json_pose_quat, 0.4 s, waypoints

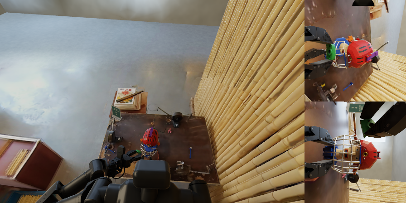R 342 35 62, 99 -11 -10, -11 -99 0, 45. L 324 103 176, 62 -49 -62, -45 -86 24, 45. Camera -99 -3 1261, 66 1 -75, 5 -100 2
{"right": {"position": [0.342, 0.035, 0.062], "rotation": [0.036, 0.740, -0.043, 0.670], "gripper": 0.045}, "left": {"position": [0.324, 0.103, 0.176], "rotation": [0.207, 0.884, -0.163, 0.387], "gripper": 0.045}}

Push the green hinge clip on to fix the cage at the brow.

{"right": {"position": [0.341, 0.034, 0.062], "gripper": 0.000}, "left": {"position": [0.335, 0.038, 0.202], "rotation": [0.108, 0.877, -0.084, 0.460], "gripper": 0.000}}
